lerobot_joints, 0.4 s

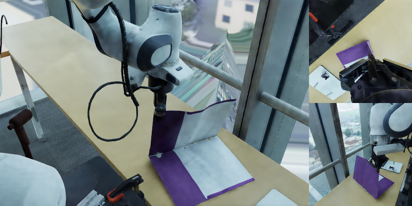R joints 42 22 -17 -126 17 147 49, 506 239 220, 0 6 -100, 60 80 5, 2. Camera 46 -318 797, 50 63 -59, 78 -62 0
{"j1.pos": 42.4, "j2.pos": 22.2, "j3.pos": -17.2, "j4.pos": -126.0, "j5.pos": 17.4, "j6.pos": 147.1, "j7.pos": 48.5, "grip.pos": 3}

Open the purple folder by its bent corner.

{"j1.pos": 53.7, "j2.pos": 38.6, "j3.pos": -21.9, "j4.pos": -98.9, "j5.pos": 1.6, "j6.pos": 119.6, "j7.pos": 70.2, "grip.pos": 0}
